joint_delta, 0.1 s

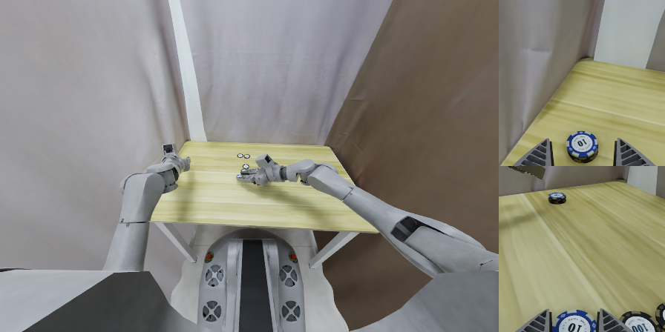R joints -51 -39 -40 -102 28 -29 28, 409 60 25, 40 77 -50, 89 -46 0, 36. L joints 77 11 -8 -126 -29 58 28, 469 369 81, 83 26 -50, 30 -96 0, 51. Base. Camera -110 25 571, 74 -1 -68, 0 -100 1

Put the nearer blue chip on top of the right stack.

R500499501499502500500492 L500500500500500500500501 B500500500
